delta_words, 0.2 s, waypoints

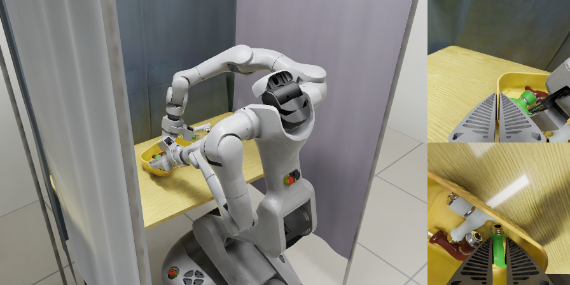R -216 1213 1601, -21 97 -7, 5 -6 -100, 26. L -268 1173 1551, -65 56 51, 57 -9 82, 4. Camera 1235, 0 56 83, 100 0 0

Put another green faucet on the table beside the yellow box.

R away 1 close 26 L right 0 close 4
